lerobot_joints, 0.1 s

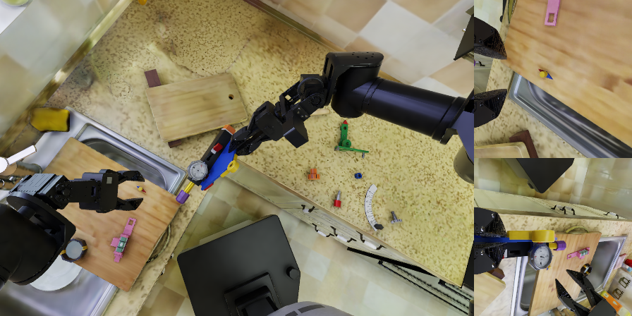R joints -102 -33 134 -69 -44 -44 45, 471 -48 163, -16 71 -68, 72 56 42, 6. L joints -116 49 -143 -88 -140 10 50, 462 218 110, -7 -40 -91, 92 -38 10, 42. Camera 363 79 799, 13 -20 -97, -36 -92 14
{"right_j1.pos": -101.8, "right_j2.pos": -33.3, "right_j3.pos": 133.8, "right_j4.pos": -68.8, "right_j5.pos": -44.3, "right_j6.pos": -44.1, "right_j7.pos": 44.7, "right_grip.pos": 7, "left_j1.pos": -115.5, "left_j2.pos": 48.8, "left_j3.pos": -143.2, "left_j4.pos": -88.3, "left_j5.pos": -140.4, "left_j6.pos": 10.1, "left_j7.pos": 49.6, "left_grip.pos": 45}

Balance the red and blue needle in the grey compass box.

{"right_j1.pos": -101.0, "right_j2.pos": -31.6, "right_j3.pos": 133.9, "right_j4.pos": -66.5, "right_j5.pos": -50.9, "right_j6.pos": -41.1, "right_j7.pos": 51.6, "right_grip.pos": 0, "left_j1.pos": -115.8, "left_j2.pos": 47.5, "left_j3.pos": -143.7, "left_j4.pos": -88.0, "left_j5.pos": -139.7, "left_j6.pos": 6.7, "left_j7.pos": 49.8, "left_grip.pos": 45}
